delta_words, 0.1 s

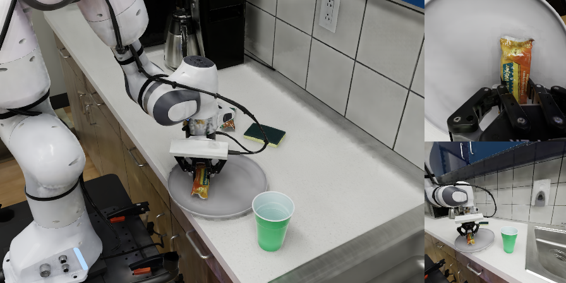R -36 797 920, 0 100 0, -100 0 9, 33. Camera 818, -1 59 81, 100 1 0

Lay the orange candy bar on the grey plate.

R open 40
